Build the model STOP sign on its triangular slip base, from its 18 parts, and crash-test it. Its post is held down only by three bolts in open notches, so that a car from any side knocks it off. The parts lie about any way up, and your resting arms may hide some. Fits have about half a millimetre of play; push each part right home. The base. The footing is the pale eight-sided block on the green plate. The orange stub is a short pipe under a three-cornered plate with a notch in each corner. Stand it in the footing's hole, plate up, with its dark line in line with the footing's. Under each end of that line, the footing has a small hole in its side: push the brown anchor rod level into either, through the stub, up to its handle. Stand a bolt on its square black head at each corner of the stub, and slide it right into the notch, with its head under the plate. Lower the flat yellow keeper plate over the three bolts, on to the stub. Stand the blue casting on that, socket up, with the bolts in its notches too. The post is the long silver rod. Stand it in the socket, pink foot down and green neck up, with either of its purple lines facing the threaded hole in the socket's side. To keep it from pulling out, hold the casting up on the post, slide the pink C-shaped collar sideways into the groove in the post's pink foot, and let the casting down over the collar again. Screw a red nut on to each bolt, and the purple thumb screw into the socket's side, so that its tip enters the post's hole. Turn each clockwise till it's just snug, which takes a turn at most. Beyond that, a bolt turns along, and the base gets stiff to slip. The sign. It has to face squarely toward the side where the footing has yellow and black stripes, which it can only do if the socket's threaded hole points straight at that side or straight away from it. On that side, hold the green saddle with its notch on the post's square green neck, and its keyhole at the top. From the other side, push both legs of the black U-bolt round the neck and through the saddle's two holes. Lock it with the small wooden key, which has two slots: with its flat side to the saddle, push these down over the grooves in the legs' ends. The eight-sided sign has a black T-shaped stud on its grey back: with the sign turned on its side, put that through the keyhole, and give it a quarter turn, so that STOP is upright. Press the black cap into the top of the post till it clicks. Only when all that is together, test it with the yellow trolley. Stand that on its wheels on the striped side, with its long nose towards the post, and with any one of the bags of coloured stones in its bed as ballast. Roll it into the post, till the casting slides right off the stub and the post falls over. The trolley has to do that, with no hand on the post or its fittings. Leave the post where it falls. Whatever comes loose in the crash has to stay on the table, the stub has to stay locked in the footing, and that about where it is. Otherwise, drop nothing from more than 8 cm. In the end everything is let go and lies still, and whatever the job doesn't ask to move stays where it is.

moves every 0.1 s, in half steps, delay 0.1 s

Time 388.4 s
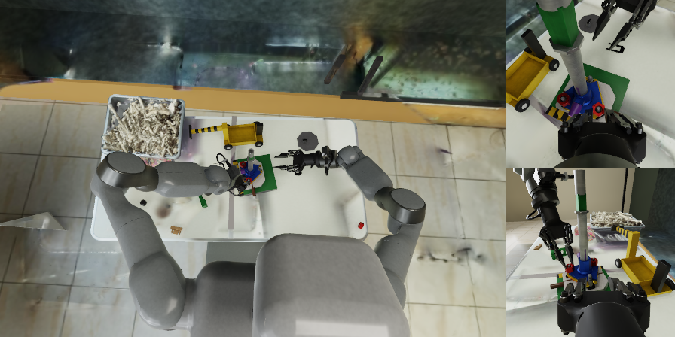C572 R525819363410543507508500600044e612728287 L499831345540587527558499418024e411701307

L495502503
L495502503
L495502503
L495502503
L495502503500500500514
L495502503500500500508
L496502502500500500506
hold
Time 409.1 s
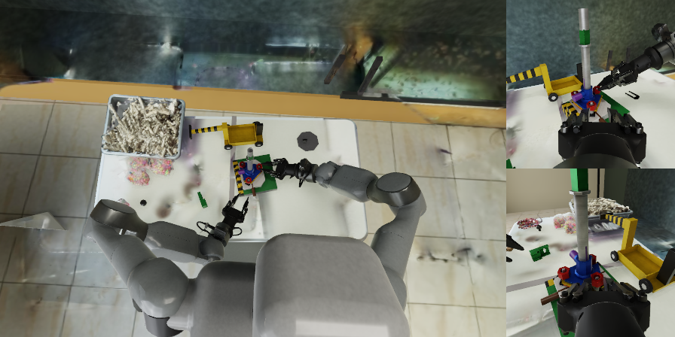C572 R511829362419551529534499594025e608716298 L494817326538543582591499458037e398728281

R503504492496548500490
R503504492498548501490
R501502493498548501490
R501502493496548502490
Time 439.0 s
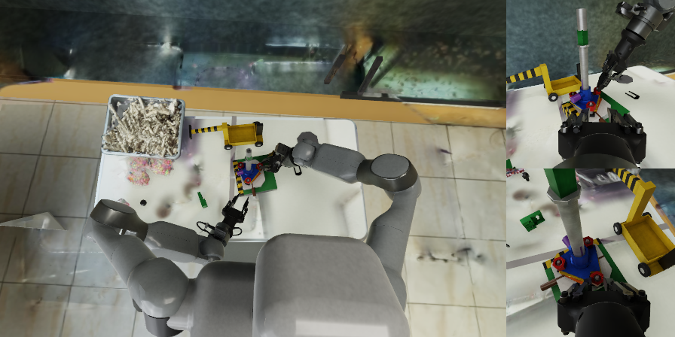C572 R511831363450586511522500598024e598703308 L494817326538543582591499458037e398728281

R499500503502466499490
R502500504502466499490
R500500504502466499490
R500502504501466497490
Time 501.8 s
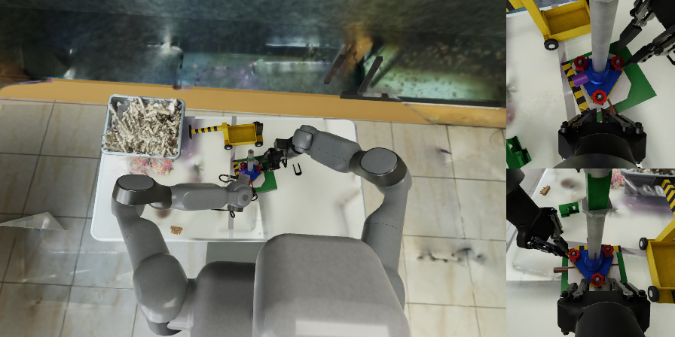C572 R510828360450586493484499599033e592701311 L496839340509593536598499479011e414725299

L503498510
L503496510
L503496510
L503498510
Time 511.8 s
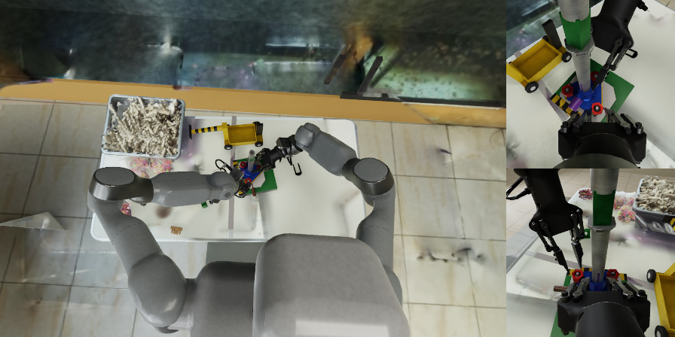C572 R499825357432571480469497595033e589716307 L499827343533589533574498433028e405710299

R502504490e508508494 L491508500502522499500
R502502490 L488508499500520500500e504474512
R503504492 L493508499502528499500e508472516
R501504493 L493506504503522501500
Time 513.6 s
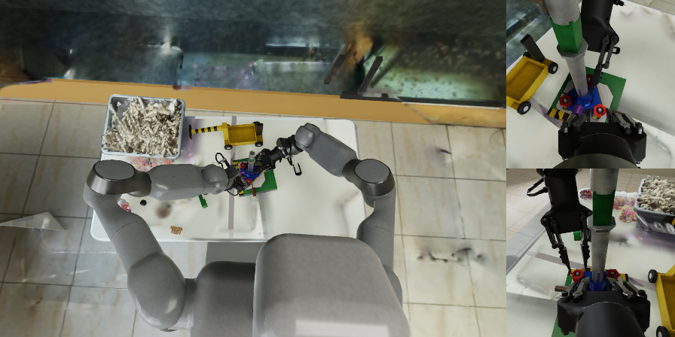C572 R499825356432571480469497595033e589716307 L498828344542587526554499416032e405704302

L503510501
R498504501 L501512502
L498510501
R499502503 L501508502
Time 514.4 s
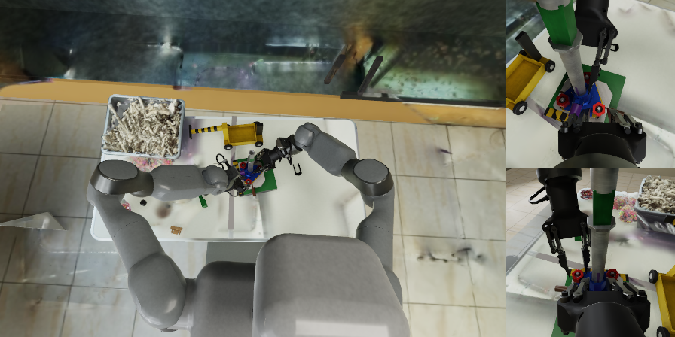C572 R499825356433571479468498595033e589717307 L498831344542587525553499415036e407705303

R499502503 L501502502500500500464
R499502503 L501500502500500500475
R499502503 L501500502500500500477
L502500504500500500477
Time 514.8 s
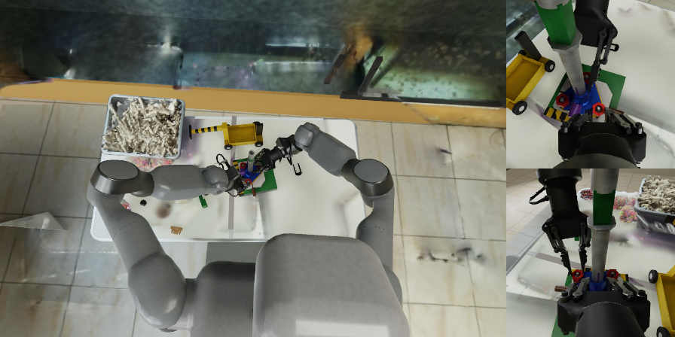C572 R499825356433571479468498595033e589717307 L499831344542587525553499415024e407706303

L501500502500500500477
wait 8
L501500502502486499490
L501500502502472499490
L501500502502468499490
L501500502500468500490
L500500500500466500490
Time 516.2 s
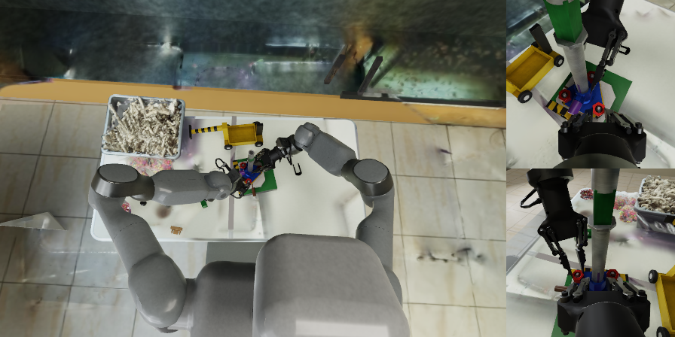C572 R499825356433571479468498595033e588717307 L499831344536587533568499427024e406709301

L500500500500466500490
L500500500500468500490
L502500499502468499490
L502500499502468499490
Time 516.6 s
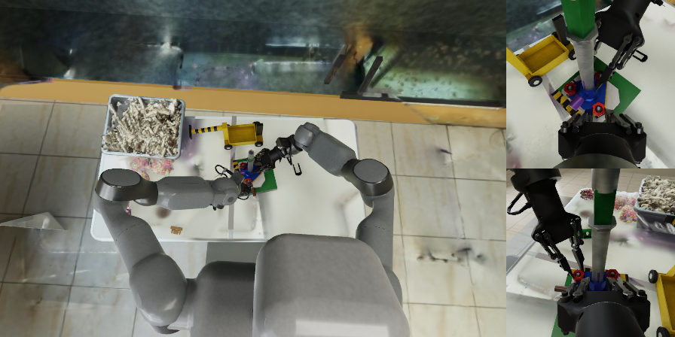C572 R499825356433571479468498595033e588717307 L498831344527587541584499446024e407715299

L501500497500468500490
L502500499500480500490
hold
hold
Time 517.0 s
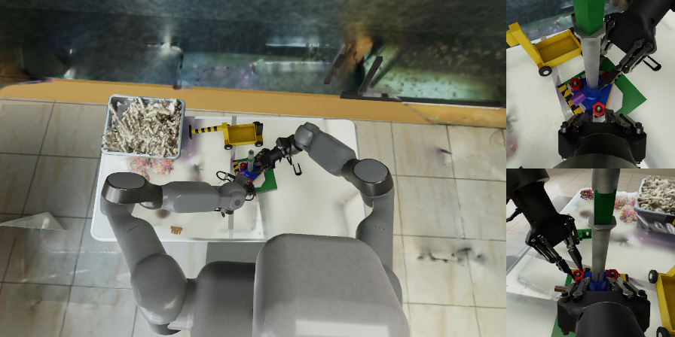C572 R499825356433571479468498595033e588717307 L498831344520587546592500461024e409719299

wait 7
L498500501495500503490
L498500501488500504490
L498498501487502505490
L496498502488500506490
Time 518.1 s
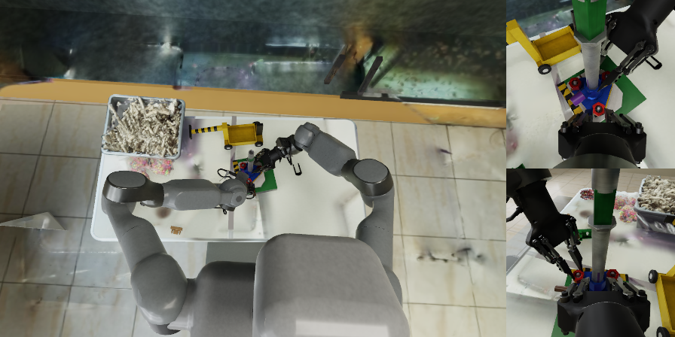C572 R499825356433571479468498595033e588717307 L498831344518589541592499461024e410718300

L497500504491500505490
R499502503 L496500505493500504490
R499502503 L497500506
L495500507
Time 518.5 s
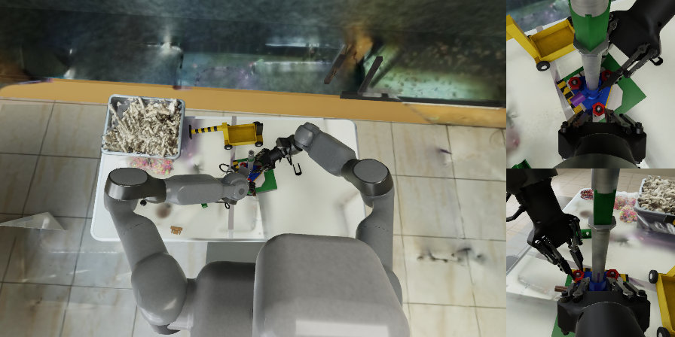C572 R499825356433571479468498595033e588717307 L498831344516592535592499461024e412717301

L495500507
L494500510
L494500510
L494500510
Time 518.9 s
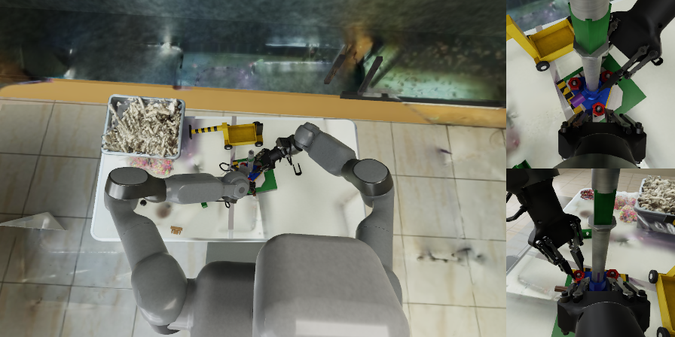C572 R499825356433571479468498595033e588717307 L498831345516592535592499461024e412717302

L491500509
L491500509
L491500509
L491500509
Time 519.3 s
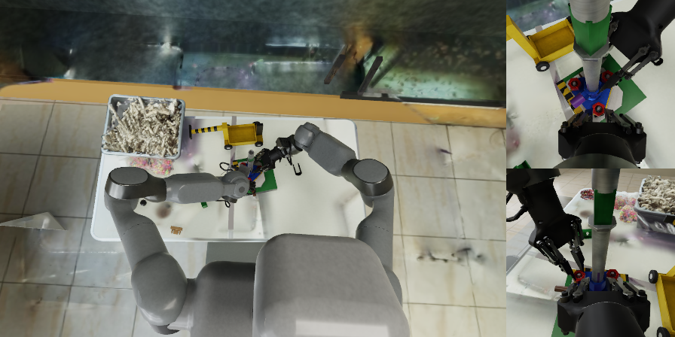C572 R499825356433571479468498595033e588717307 L498831345516593534592498461024e412717302

L491500509
L491500509
L491500509
L491500509
L491500509
L491500509
L489500510
L489500510
L487500509
L487498509
L485498510
L485498510
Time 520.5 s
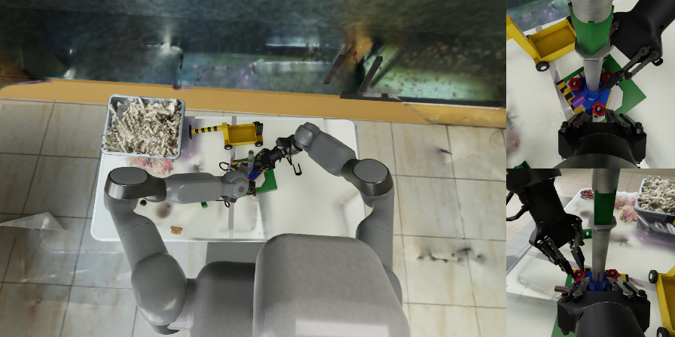C572 R499825356433571479468498595033e588717307 L498831345516593534592498461024e412717302

L484498508
L482498509
R502502504 L484498508
R502502504 L485498510
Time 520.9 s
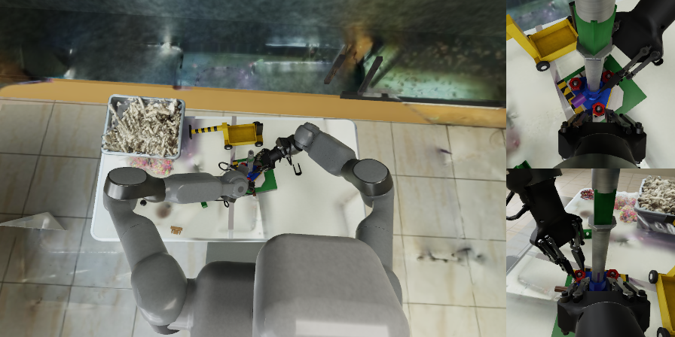C572 R499825356433571479468498595033e588717307 L498831345517593534592498461024e411717301

R502502504 L485498510
R502502504 L485498510
R502502504 L485498510
R502502504 L485498510
R502502504 L485498510
R502502504 L485498510
R502502504 L487498509505508502490
R502502504 L488498511504516500490
R502502504 L489498510504520500490
R502502504 L490498512504520500490
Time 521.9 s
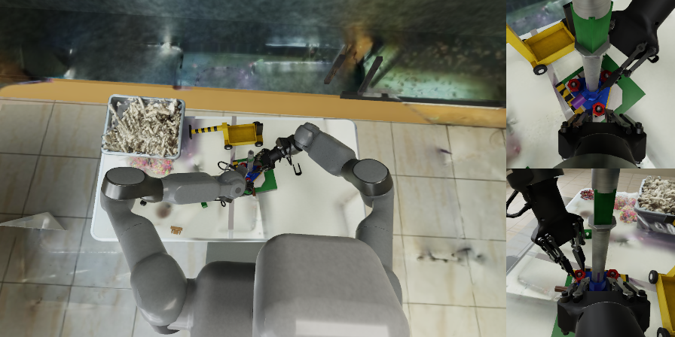C572 R499825356432571479468498595033e588717307 L498831345520592534588498453024e410715301

R502502504 L489498510504520500490
R502502504 L490500512504520500490
R502502504 L492500511504518500490
R502502504 L492498511506518499490
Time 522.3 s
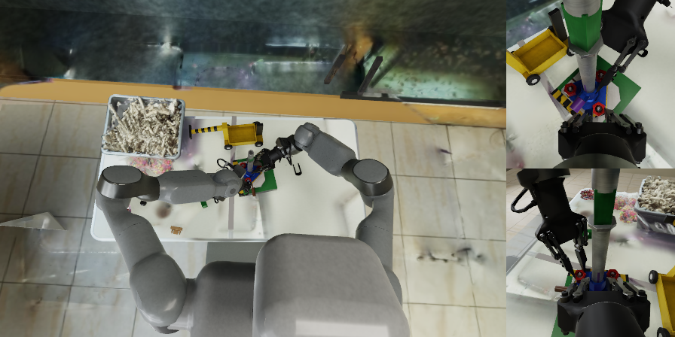C572 R499825356432571479468498595033e588717307 L498831345527591532580498440024e408712301

R502502504 L492498511506520499490e498472510
R502502504 L492500511504520500490e502472512
R502502504 L493500513504512503490
R502502504 L492500511
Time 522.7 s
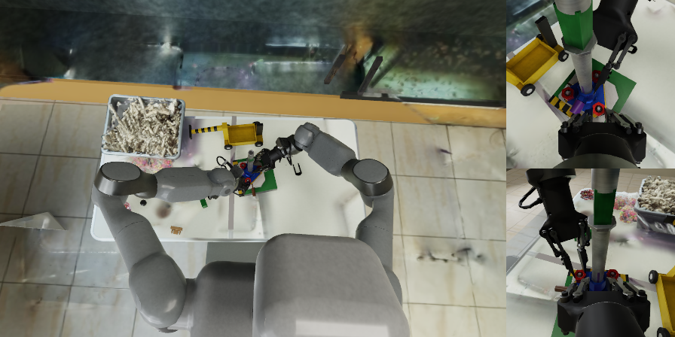C572 R499825356432571479468498595033e588717307 L498831345532590530571498430024e408709303

L492498511
L492498511
L492500511
L492500511
L492498511
L492498511
R502502504 L492500511
R503502505 L492500511
R505502504 L492498511
R505502504 L492498511
R505502506 L492500511
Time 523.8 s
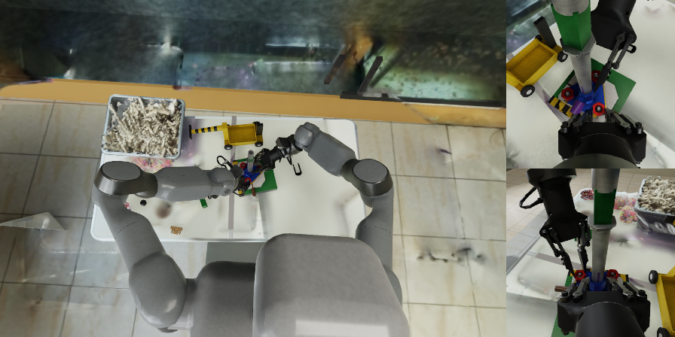C572 R499825356432571479468498595033e588717307 L498831345532590530570498429024e408708303

R505502506 L492500511
R506502508 L492498511
R506502508 L492498511
R506502508 L492500511
R506502508 L494500510
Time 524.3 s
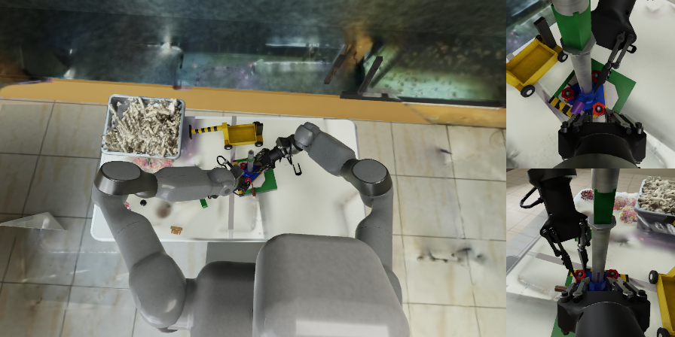C572 R499825356432570479468498595033e588717307 L498831345532590530570498429024e408708303

R505502506 L494500510
R505502506 L494500510
R505502506 L493500508
R505502506 L493498508
R505502506 L493498508
R505502506 L493500508
R504500503502504499515 L497500506503498501514
R503500501502504499515 L497500504503498501511
R510490502500500500514 L494484497500500500510
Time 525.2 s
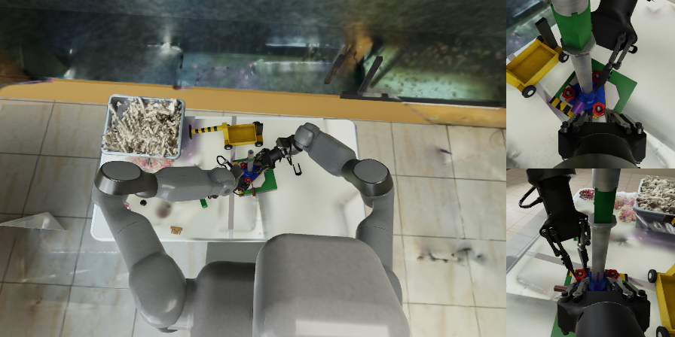C572 R499826356433571480469498595038e589717307 L497831346532590531571500429029e408708303

R513476511500500500505 L495470487
R524464519 L492448480499500498506
R530454523 L492438471499500498506
R526460520 L501458475e482464496
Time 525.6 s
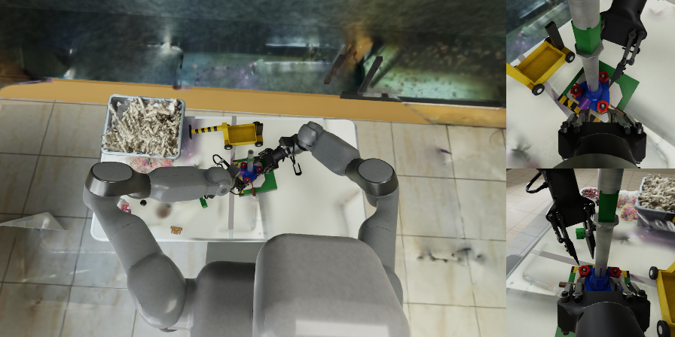C572 R503823356433571478468499595047e592715306 L493824345530590532572501430037e404704301

R516468519 L511484486e502476508
R506476512 L510498488
R505478513 L511500490
R505478513 L512498492
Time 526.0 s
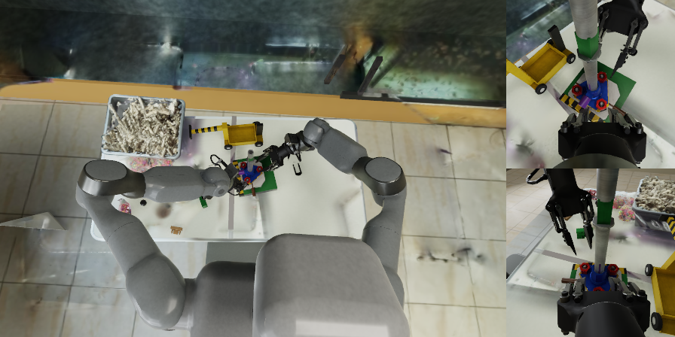C572 R507819357434572479468499595047e595712306 L493821344531590532572501430040e402700301

R505478513 L509500491
R504478512 L507500492
R501480511 L504500495e506488508
R497484511 L503500496e506488508
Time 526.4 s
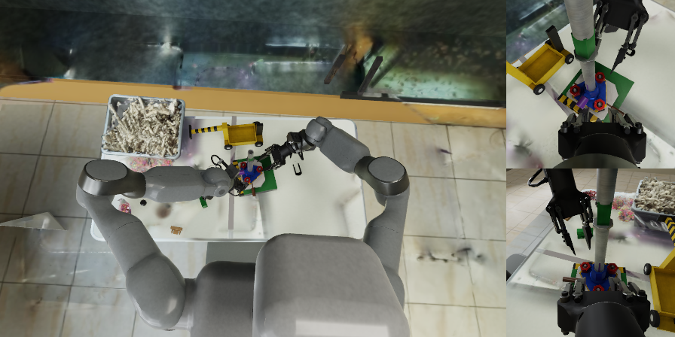C572 R509818358434572479468499595047e596711306 L494821343531590531571500430040e403700301

R494486510
R494488510
R494488510
R494488510
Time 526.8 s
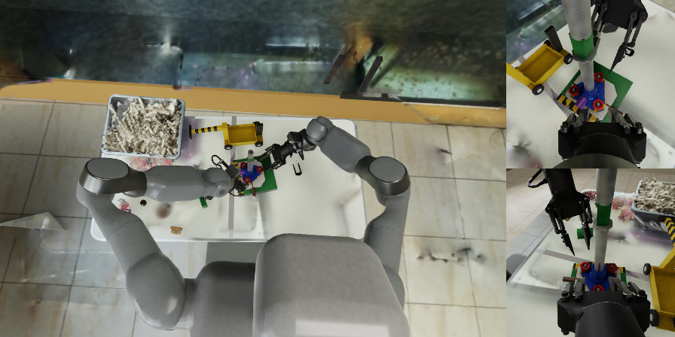C572 R509817358433572479469499595047e597710306 L494820343532590531571500430040e403699302

R497492508
R497496504
hold
hold
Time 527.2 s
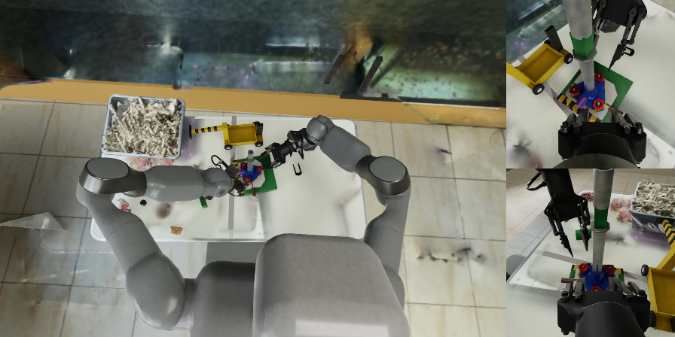C572 R509816359433571480469498595047e598710306 L494820342531590531571500430040e402699301

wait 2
R523514497501524502500 L449514484505512493511
R547528496502546504500 L397530466511522486511
R576540481497554504500 L349548452507522487519
R576542477496556502500 L360544451506524486513
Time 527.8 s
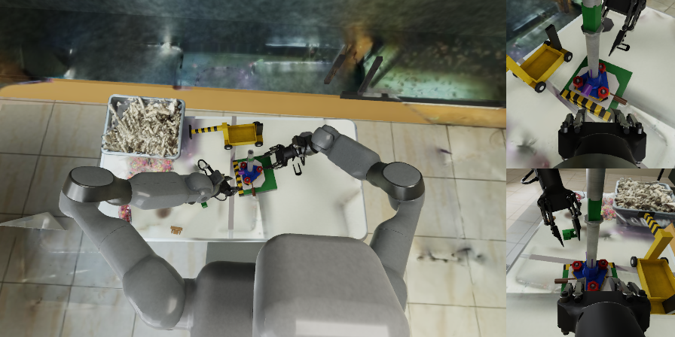C572 R513819361429570496490495599047e607710300 L482823338542585531562498422051e394697293

R571540477497556504500 L358542461509522486519
R568538474497554504500 L355544460510522488513
R570544475497554504500 L357546459510522488519
R566542475497554504500 L356548462510522488513
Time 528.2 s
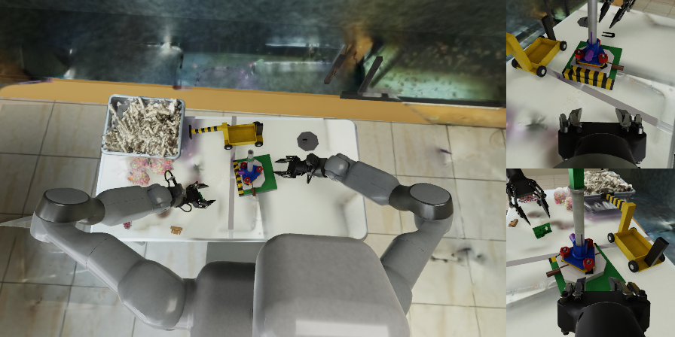C572 R527825360431568525530495595047e623712287 L457830329559576527546497411072e383696280

R568544474496556505500 L408548480506514495511
R563542474496556505500 L456550498503504501505
R563544474497554504500e517522460 L503530505
R560544473497554504500e510526468 L500520504e504520500
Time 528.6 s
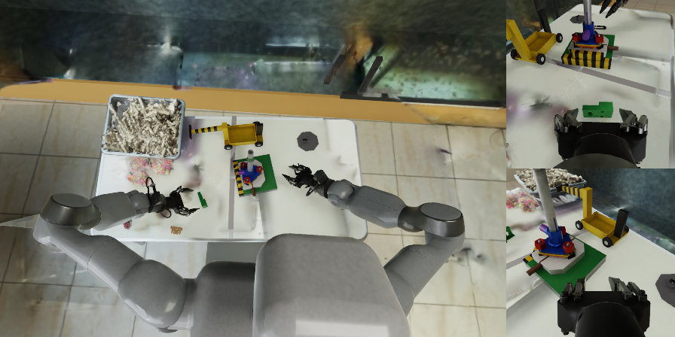C572 R542832358445566551566497575047e630717275 L444838325565572525537498407084e383700278

R560546471496552502500 L497510504e498512492
R557546471497552504500 L496504502
R553544477498552505500 L494502501
R549546477497550504500 L494502501
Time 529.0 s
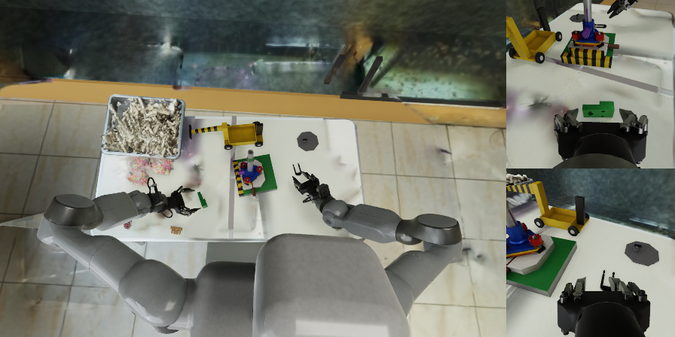C572 R556840355468565569590498543047e631723270 L444840326565572525537499407084e384703278

R520542494496530502500 L493502499
R496540513498510501500 L496502500
R493526522
R496520513
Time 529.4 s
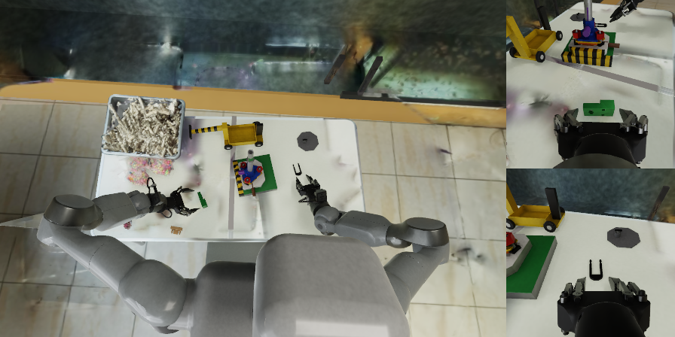C572 R560847355481565573597500526047e627729269 L443840326564572525538499407084e384703278

R497512504
R500506500
R500504496
R500504496
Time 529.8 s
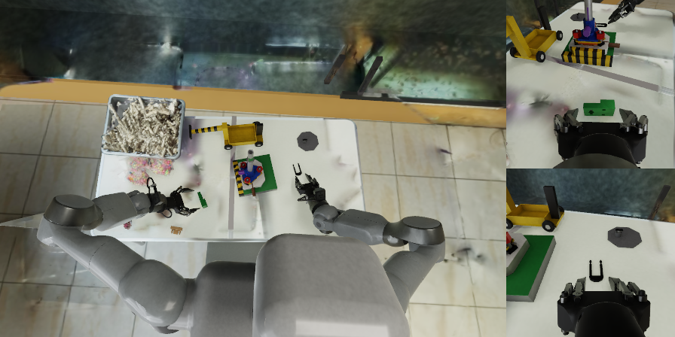C572 R560848357481565573597500526047e625731270 L443840326564572525538499407084e384703278

R501504497
hold
hold
hold
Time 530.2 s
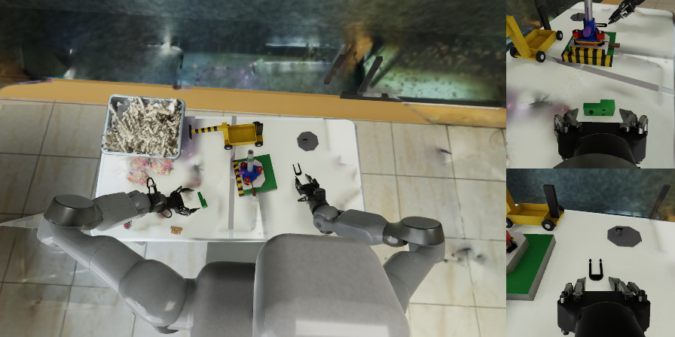C572 R560849357481565573597500526047e625731270 L443840326564572525538499407084e384703278

hold
R497504504500502500500
R497508506
R497506506
R497506508
R497508511
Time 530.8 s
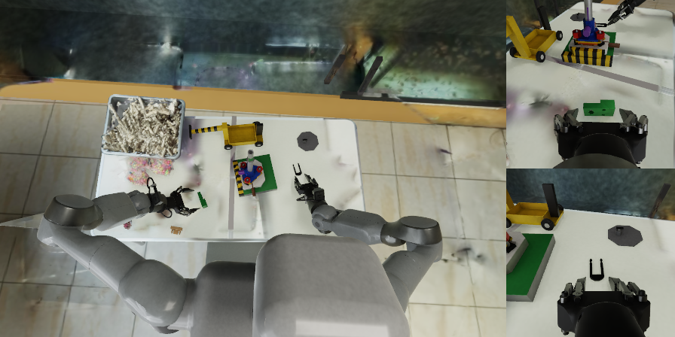C572 R559850357481565573597500525047e624732271 L443840326564572525538499407084e384703278

R497508508
R497506508
R497506508
R499504507
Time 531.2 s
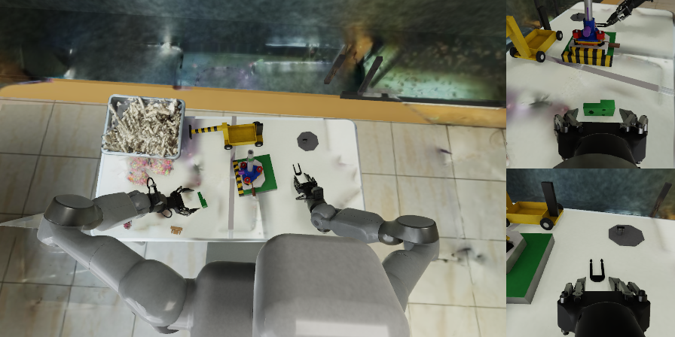C572 R559851359481565573597500525047e623733272 L443840326564572525538499407084e384703278

R498504505
R500504504
R500504504
R500504504
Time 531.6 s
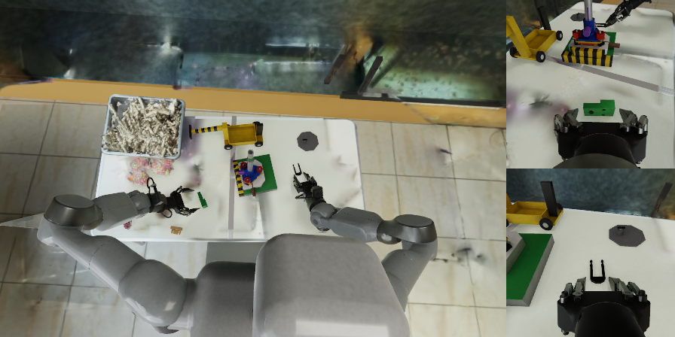C572 R558852360481565573597500525047e622734272 L443840326564572525538499407084e384703278

R500504504
hold
hold
R500500500499500503460
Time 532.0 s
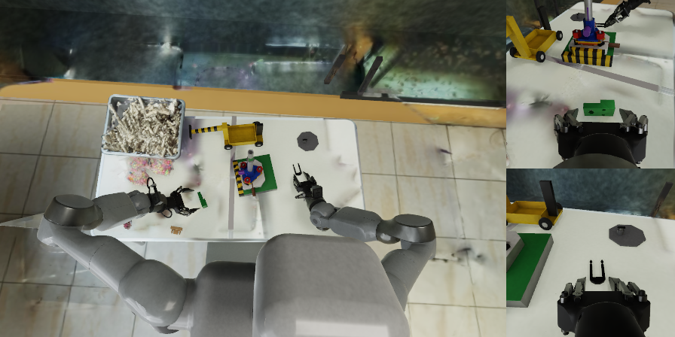C572 R558853361481565573597500525047e621734272 L443840326564572525538499407084e384703278

R500500500499500503460
R504500500500502500463
R504500500500502500470
R500500500500500500470
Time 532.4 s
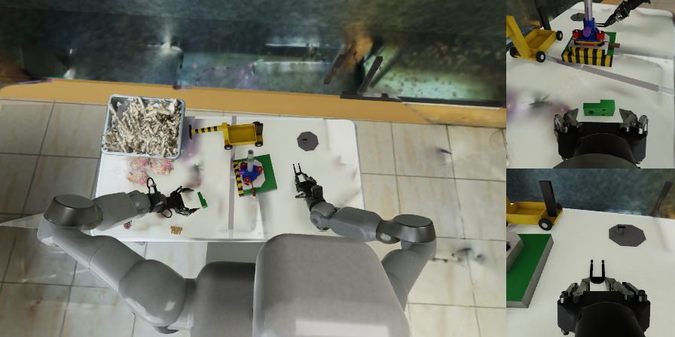C572 R558853361481565573597500525031e621734272 L443840326564572525538499407084e384703278

R500500500500500500470
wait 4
L505506502
L511510503500502500500
L511510503
L506506503
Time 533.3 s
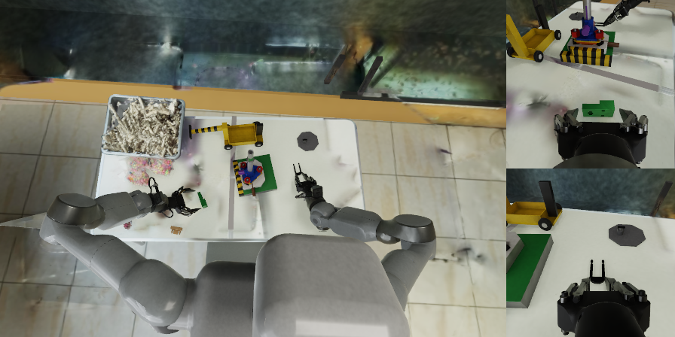C572 R558853361481565573597500525031e621734272 L445842326565572524537499407084e385704279

L506508503
L507508505
L509510504
L507508505
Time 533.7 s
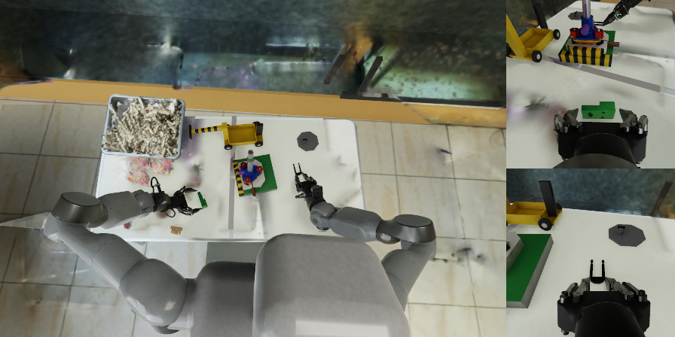C572 R558853361481565573597500525031e621734272 L446843326565572524537499407084e386705280

L504504503502500499460
L499500503502500499460e496506493
L498500501500500500460
L498500501500500500460
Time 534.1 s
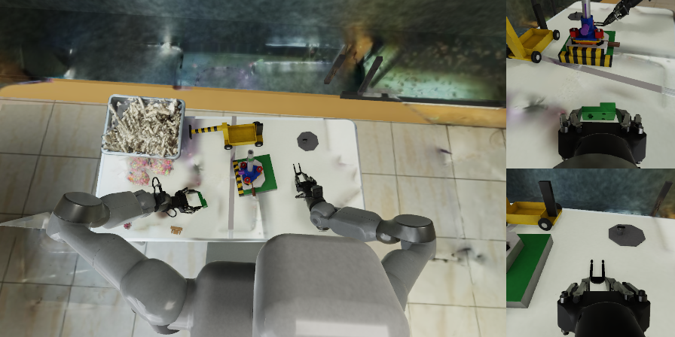C572 R558853361481565573597500525031e621734272 L447844327565572525536499407068e386706280

L497500499500500500460
L497500499500500500460
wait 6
R497468499500498500490 L500470500501500502490
R497436499 L500440500502502504490
